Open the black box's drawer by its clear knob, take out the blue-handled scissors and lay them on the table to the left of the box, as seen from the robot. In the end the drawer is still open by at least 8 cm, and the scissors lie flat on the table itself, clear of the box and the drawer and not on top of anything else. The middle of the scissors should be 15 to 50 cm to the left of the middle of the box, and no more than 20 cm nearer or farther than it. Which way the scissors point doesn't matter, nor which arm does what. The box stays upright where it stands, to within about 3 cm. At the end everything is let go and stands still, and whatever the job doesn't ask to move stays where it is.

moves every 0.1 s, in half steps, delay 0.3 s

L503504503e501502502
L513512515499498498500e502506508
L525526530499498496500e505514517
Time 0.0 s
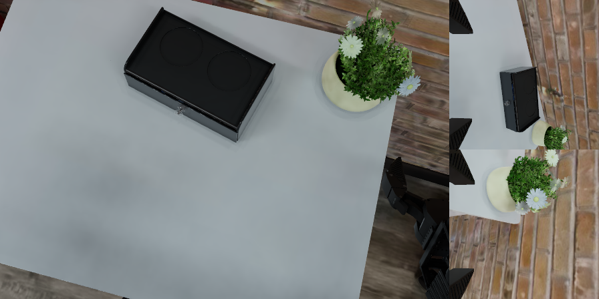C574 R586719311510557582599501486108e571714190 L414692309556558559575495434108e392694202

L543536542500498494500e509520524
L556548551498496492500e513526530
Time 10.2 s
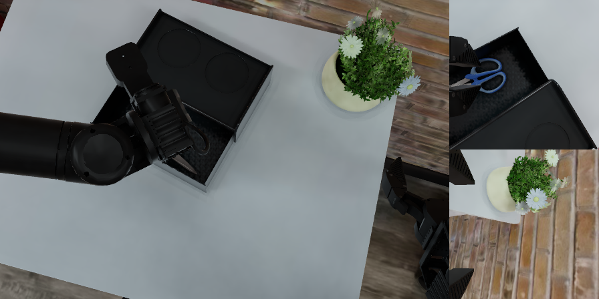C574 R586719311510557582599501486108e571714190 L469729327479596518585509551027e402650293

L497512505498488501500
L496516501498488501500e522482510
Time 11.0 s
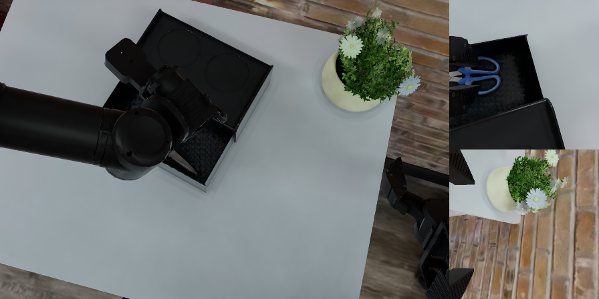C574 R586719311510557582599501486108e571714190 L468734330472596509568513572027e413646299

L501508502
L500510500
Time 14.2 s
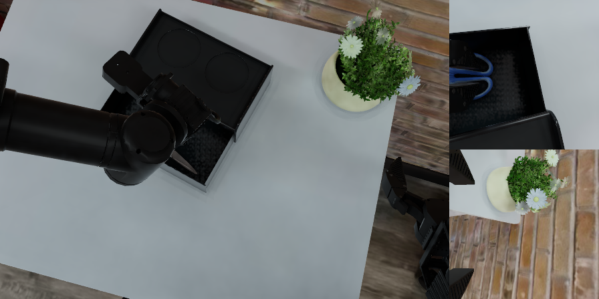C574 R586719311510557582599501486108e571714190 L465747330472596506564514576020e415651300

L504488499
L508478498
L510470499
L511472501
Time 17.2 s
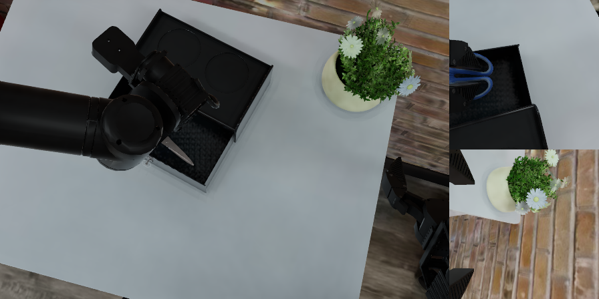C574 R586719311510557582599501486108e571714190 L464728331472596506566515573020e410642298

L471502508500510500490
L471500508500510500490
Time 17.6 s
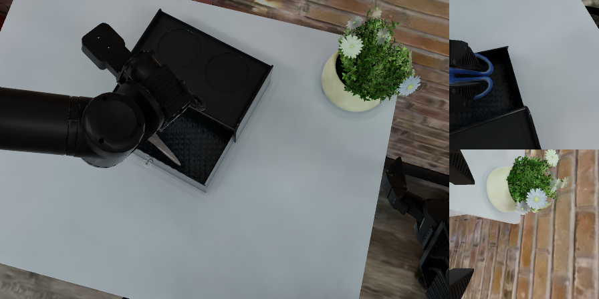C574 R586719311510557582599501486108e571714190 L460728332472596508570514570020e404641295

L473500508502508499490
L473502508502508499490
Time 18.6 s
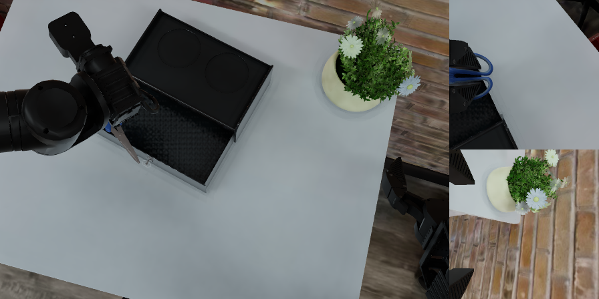C574 R586719311510557582599501486108e571714190 L445728336474596513582514555020e390640284

L475502507500508500490
L470502511502508499490
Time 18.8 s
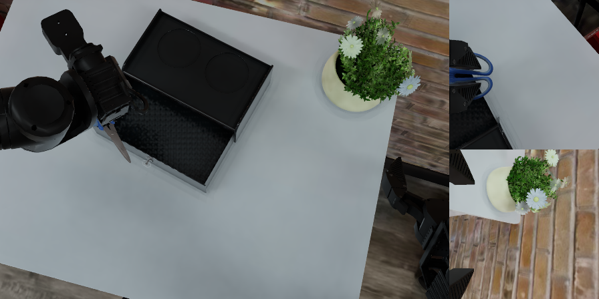C574 R586719311510557582599501486108e571714190 L444728337474596514583514554020e388640283

L472502510502510499490
L469502509500508500490
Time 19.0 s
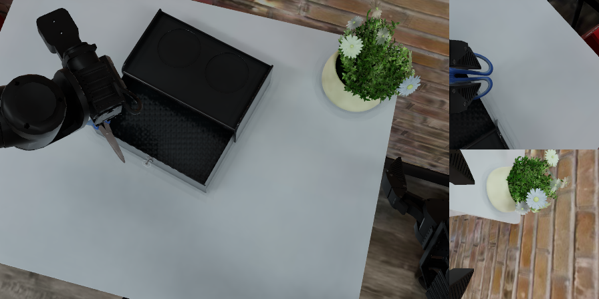C574 R586719311510557582599501486108e571714190 L441728338475596515585515551020e386640280

L470500511500508500490
L476500509500508500490
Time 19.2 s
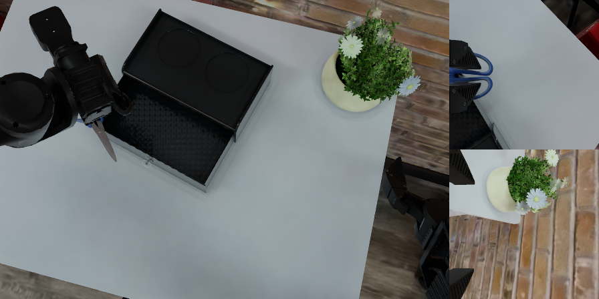C574 R586719311510557582599501486108e571714190 L438728339476596516587514548020e384641278

L476502509500508500490
L474504510500510500490
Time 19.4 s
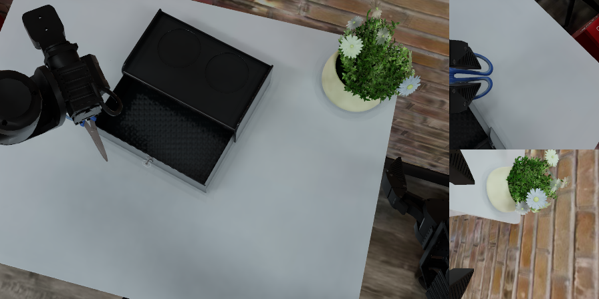C574 R586719311510557582599501486108e571714190 L435728340476596517588514545020e382641276

L469506509500508500490
L477504507502506499490
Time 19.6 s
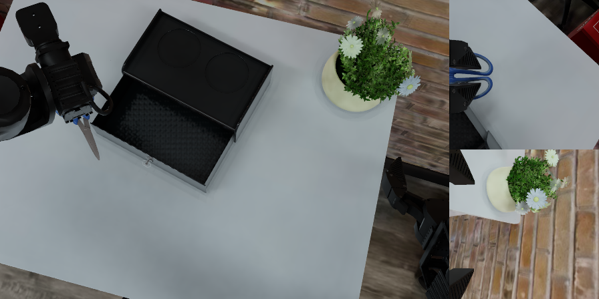C574 R586719311510557582599501486108e571714190 L433728340477596517589514543020e381642274

L479510506502508499490
L479516506500510500490e495500491
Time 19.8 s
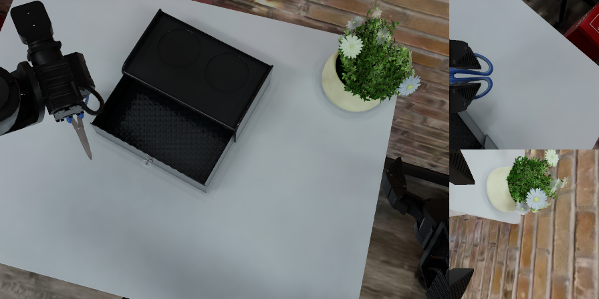C574 R586719311510557582599501486108e571714190 L430728341478596518591514539020e379643272

L483514505e497496497
L487516504
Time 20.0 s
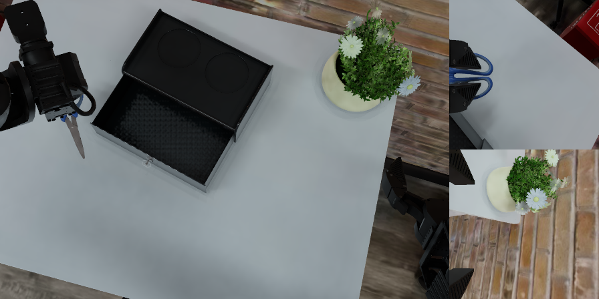C574 R586719311510557582599501486108e571714190 L428729342479596520592513536020e378644271

L491524505
L490526501
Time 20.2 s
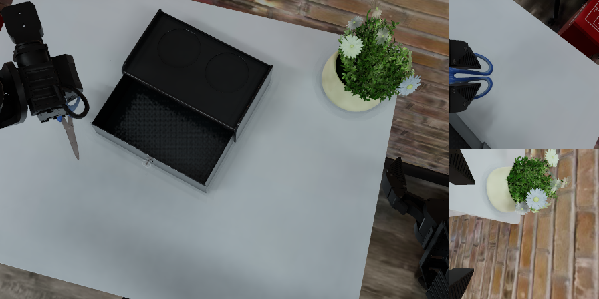C574 R586719311510557582599501486108e571714190 L426730342479596519593514534020e378644270

L493528498
L498532499
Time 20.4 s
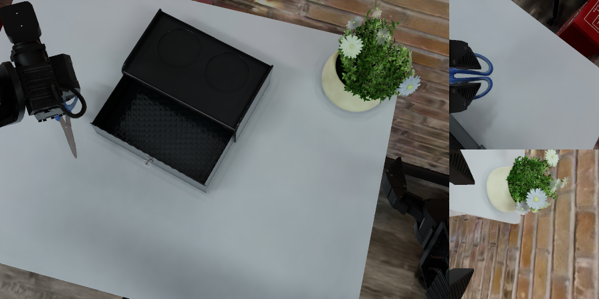C574 R586719311510557582599501486108e571714190 L426731343479596520593513534020e378644270

L497534497
L497534497
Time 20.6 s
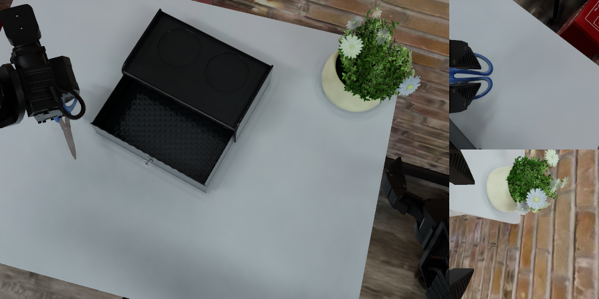C574 R586719311510557582599501486108e571714190 L425734343479596520593513534020e378644271

L498528499
L497528497
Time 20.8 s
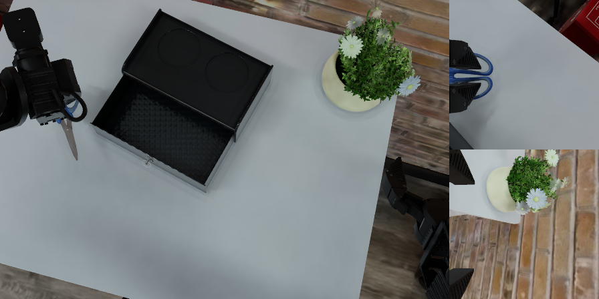C574 R586719311510557582599501486108e571714190 L425736343479596520593513534020e379644271

L498532499
L499536496
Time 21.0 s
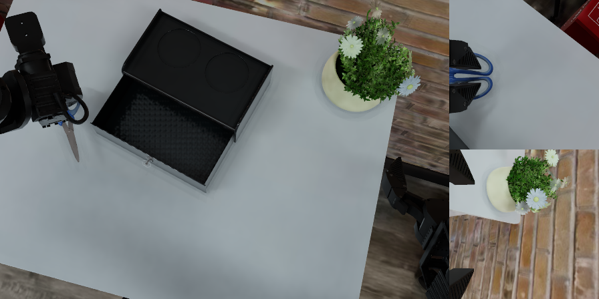C574 R586719311510557582599501486108e571714190 L425740343479596520593513534020e379644272

L497524497
L497520497
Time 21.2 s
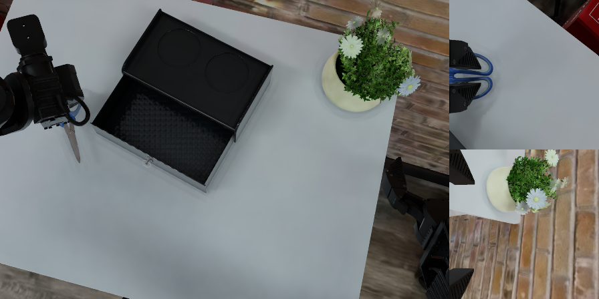C574 R586719311510557582599501486108e571714190 L425742343479596520593513534020e380644273

L498520499
L497516497499502502514
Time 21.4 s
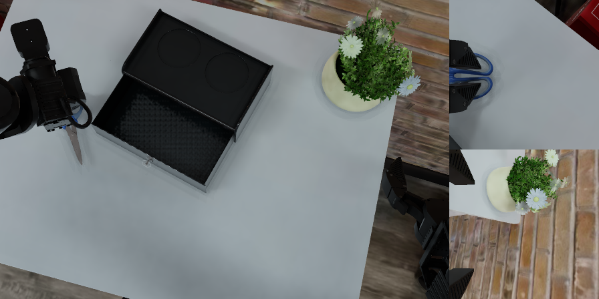C574 R586719311510557582599501486108e571714190 L425745343479596520593513534020e381644274

L498508499499500502510
L500504500500500500508
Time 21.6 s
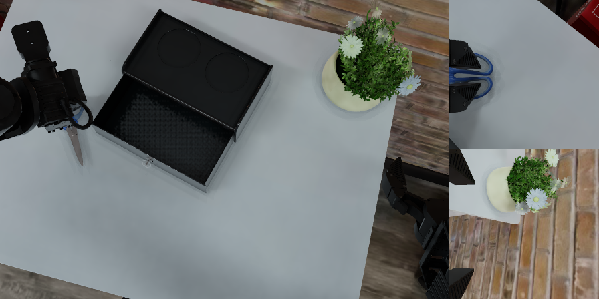C574 R586719311510557582599501486108e571714190 L425746343479596520593513534020e381644275

L499504498
L499504496
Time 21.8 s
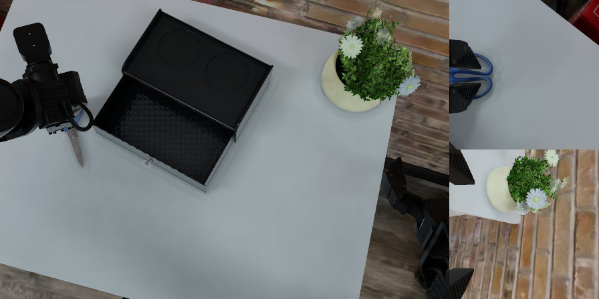C574 R586719311510557582599501486108e571714190 L425747343479596520593514534023e381644275

L499504496
L499504498
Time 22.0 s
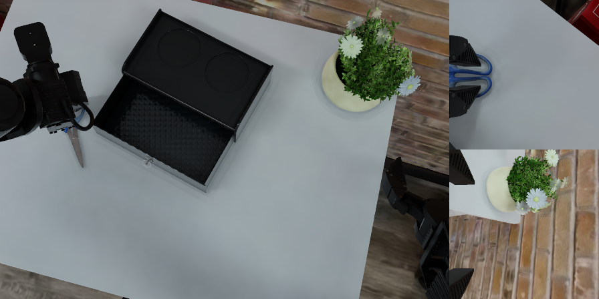C574 R586719311510557582599501486108e571714190 L425747343479596520593514534028e382644275

L501490498500500500507
L505478495500500500507
L507470496500500500505
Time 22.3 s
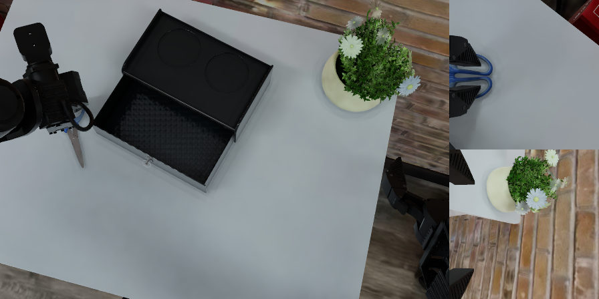C574 R586719311510557582599501486108e571714190 L425747343479596520593514534028e382644275

L508472500
L508470500502500499511
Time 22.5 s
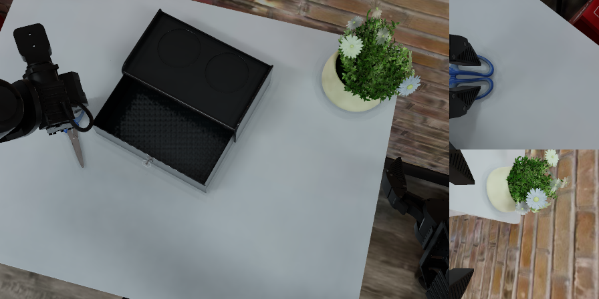C574 R586719311510557582599501486108e571714190 L424746342478596519593514534031e381644275

L506468500502500499511
L506468500501500498509
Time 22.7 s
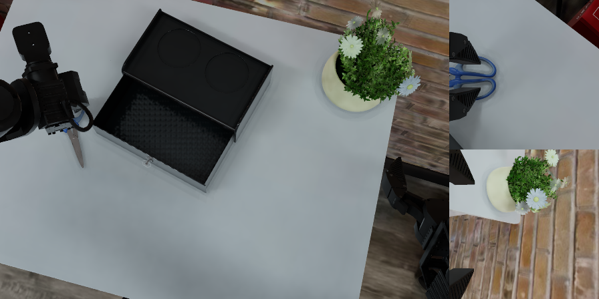C574 R586719311510557582599501486108e571714190 L425744342478596519593515534034e380644274

L504468501
L504468501500500500523
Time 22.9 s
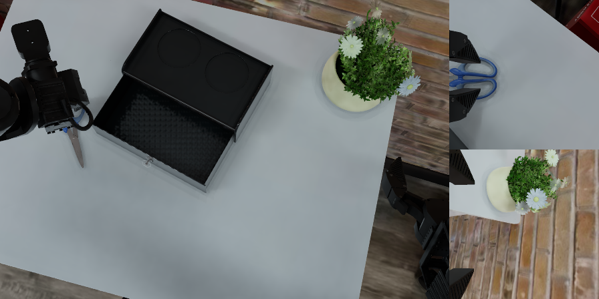C574 R586719311510557582599501486108e571714190 L425741341478596519593515534042e380644272

L505466503500500500522
L504470505502500499516
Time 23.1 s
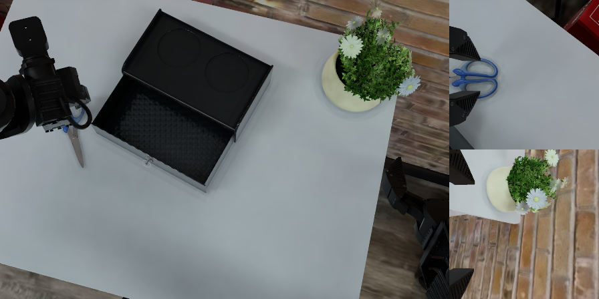C574 R586719311510557582599501486108e571714190 L426738341478596519593514534045e379644271

L504472505502500499528
L502470501501500498523
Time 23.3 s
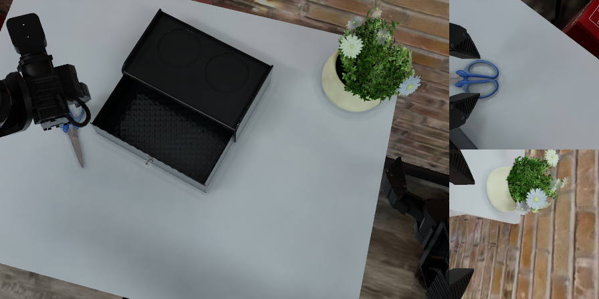C574 R586719311510557582599501486108e571714190 L426736341478596519593515534055e379644271

L503472503501500498517
L503472503502500499527
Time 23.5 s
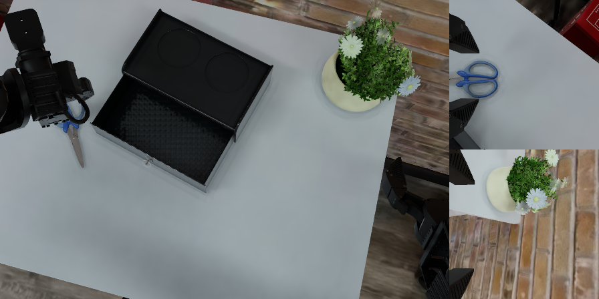C574 R586719311510557582599501486108e571714190 L426733341478596519593515534068e378644270

L503468503500500500522
L502474501500500500517
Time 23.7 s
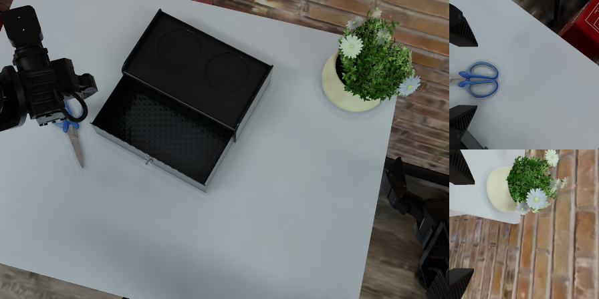C574 R586719311510557582599501486108e571714190 L426730341478596519593514534087e378644269

L499484504502500499507
L501494502
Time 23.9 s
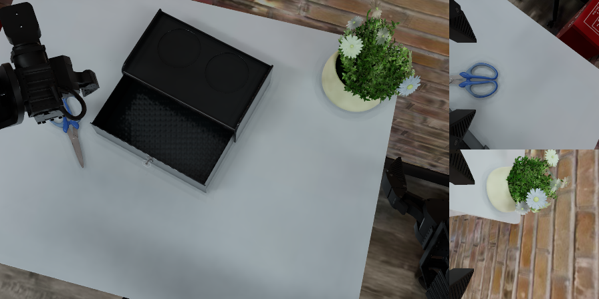C574 R586719311510557582599501486108e571714190 L426727341478596519593515534101e377644269

L501496502
L503496503
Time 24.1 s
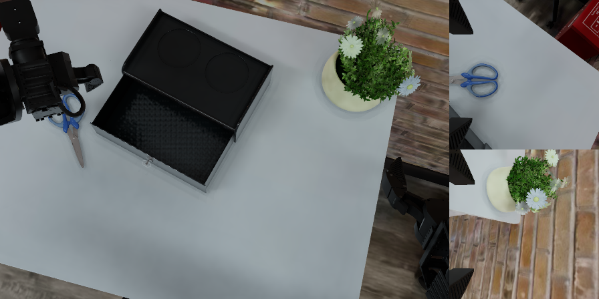C574 R586719311510557582599501486108e571714190 L426726341478596519593515534108e377644269

L503496503
L501496504
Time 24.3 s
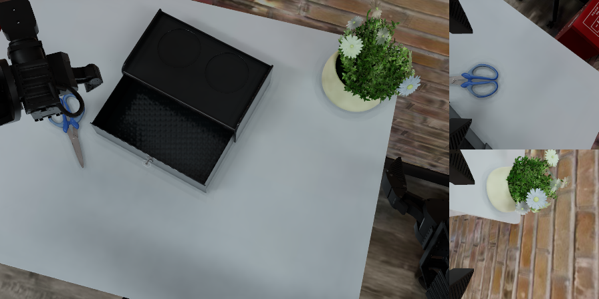C574 R586719311510557582599501486108e571714190 L426726341478596519593514534108e377644269

hold
hold
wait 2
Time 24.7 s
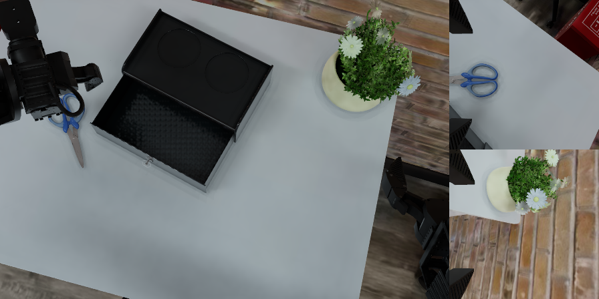C574 R586719311510557582599501486108e571714190 L426726341478596520593514534108e377644269

hold
hold
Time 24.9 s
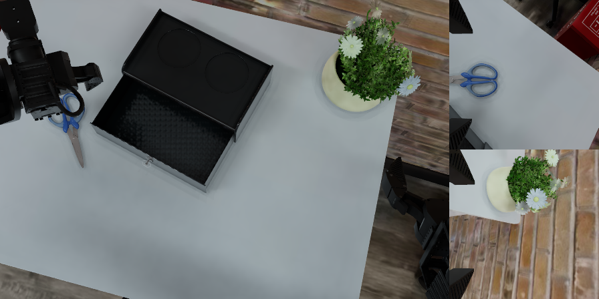C574 R586719311510557582599501486108e571714190 L426725341478596520593514534108e377644269

hold
hold
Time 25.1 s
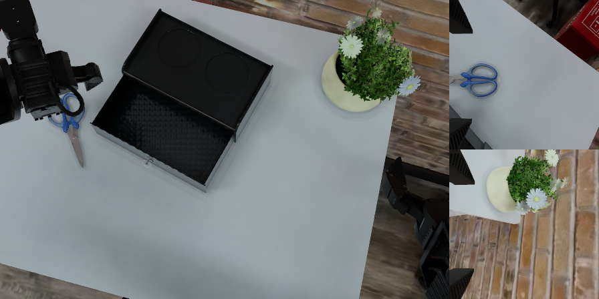C574 R586719311510557582599501486108e571714190 L426725342478596520593514534108e377644269

hold
hold
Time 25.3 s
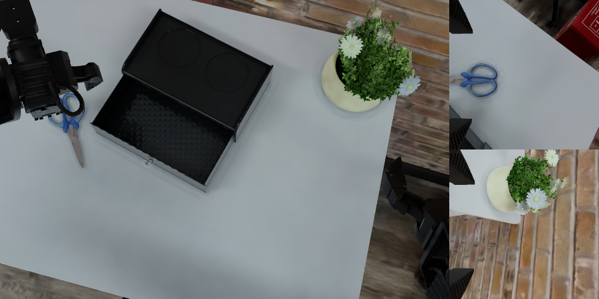C574 R586719311510557582599501486108e571714190 L426725342478596520593514534108e377644269

hold
hold
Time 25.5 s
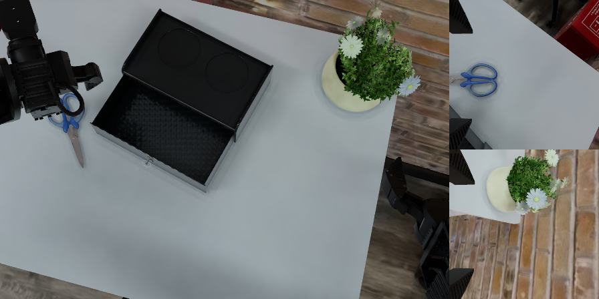C574 R586719311510557582599501486108e571714190 L426725342478596520593514534108e377644269

hold
hold
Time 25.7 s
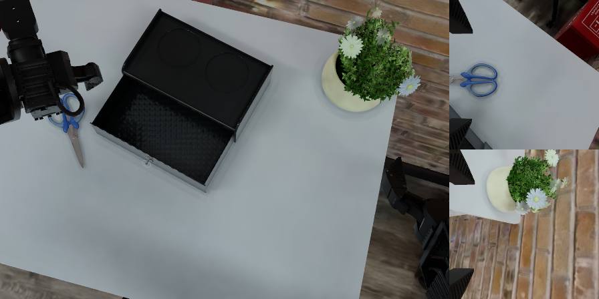C574 R586719311510557582599501486108e571714190 L426725342478596520593514534108e377644269

done
